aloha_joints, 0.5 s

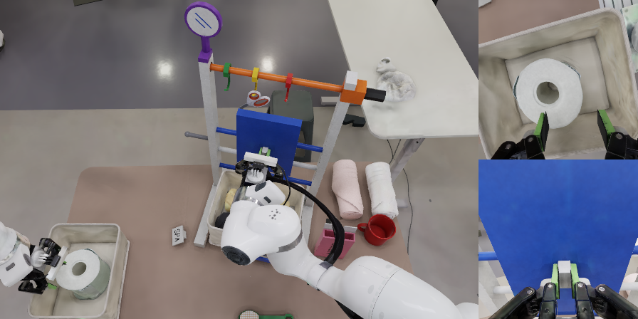R joints 48 -4 -4 -117 -90 123 110, 586 -86 370, 94 -25 -22, -25 -97 0, 17. L joints -51 -78 52 -144 40 84 74, 303 502 196, -4 -24 -97, -99 15 0, 65. Camera 3 -10 1233, 55 0 -84, -1 -100 0
[-0.890, -1.364, 0.916, -2.516, 0.690, 1.469, 1.300, 0.74, 0.832, -0.077, -0.073, -2.050, -1.566, 2.146, 1.912, 0.20]

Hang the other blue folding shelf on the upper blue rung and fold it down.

[-0.882, -1.356, 0.915, -2.518, 0.684, 1.476, 1.308, 0.74, 0.819, -0.054, -0.087, -2.019, -1.582, 2.172, 1.910, 0.00]
